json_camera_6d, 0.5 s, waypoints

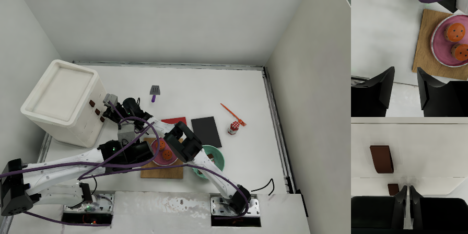R -347 -15 1031, -96 -15 23, 24 -85 46, 3. L -177 161 843, -10 -12 99, 99 -14 9, 41. Camera 963, 2 -47 -88
{"right": {"position": [-0.347, -0.015, 1.031], "rotation": [-0.130, -0.497, -0.858, 0.244, -0.854, 0.459], "gripper": 0.003}, "left": {"position": [-0.177, 0.161, 0.843], "rotation": [-0.125, -0.984, -0.129, 0.987, -0.137, 0.087], "gripper": 0.041}}

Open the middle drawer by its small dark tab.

{"right": {"position": [-0.305, -0.017, 0.988], "rotation": [-0.140, -0.501, -0.854, 0.240, -0.854, 0.462], "gripper": 0.035}, "left": {"position": [-0.177, 0.161, 0.843], "rotation": [-0.125, -0.984, -0.128, 0.987, -0.137, 0.086], "gripper": 0.041}}
